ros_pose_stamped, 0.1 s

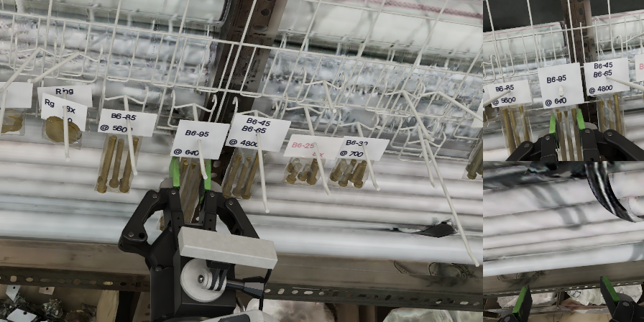R 352 -542 679, 82 2 -57, 1 -100 -2, 88. L 320 2 828, 98 -2 21, -2 -100 0, 26. Camera -273 186 1454, 68 -26 -69, -12 -96 25
right_pose: {position: {x: 0.3521, y: -0.5416, z: 0.6794}, orientation: {x: -0.886, y: -0.002, z: -0.463, w: 0.011}}
right_gripper: {position: 0.0876}
left_pose: {position: {x: 0.3197, y: 0.0018, z: 0.8280}, orientation: {x: 0.628, y: -0.007, z: 0.778, w: 0.007}}
left_gripper: {position: 0.0255}

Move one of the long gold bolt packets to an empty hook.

left_pose: {position: {x: 0.2932, y: 0.0015, z: 0.8307}, orientation: {x: 0.628, y: -0.007, z: 0.778, w: 0.007}}
left_gripper: {position: 0.0000}
